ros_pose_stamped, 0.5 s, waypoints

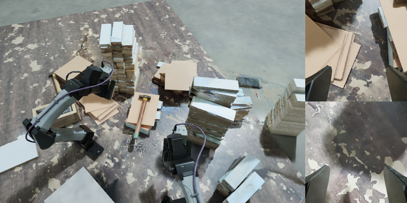R 176 -159 203, 59 31 -75, 50 -87 2, 68. L 236 315 266, 74 11 -66, 12 -99 -2, 70. Camera -178 -267 1103, 48 33 -81, 58 -82 1
right_pose: {position: {x: 0.1763, y: -0.1590, z: 0.2035}, orientation: {x: -0.902, y: -0.244, z: -0.347, w: 0.080}}
right_gripper: {position: 0.0678}
left_pose: {position: {x: 0.2364, y: 0.3154, z: 0.2663}, orientation: {x: -0.910, y: -0.053, z: -0.410, w: 0.035}}
left_gripper: {position: 0.0700}

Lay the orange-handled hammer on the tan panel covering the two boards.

right_pose: {position: {x: 0.1788, y: -0.1528, z: 0.2086}, orientation: {x: -0.896, y: -0.245, z: -0.358, w: 0.096}}
right_gripper: {position: 0.0686}
left_pose: {position: {x: 0.2364, y: 0.3155, z: 0.2663}, orientation: {x: -0.910, y: -0.053, z: -0.410, w: 0.036}}
left_gripper: {position: 0.0701}
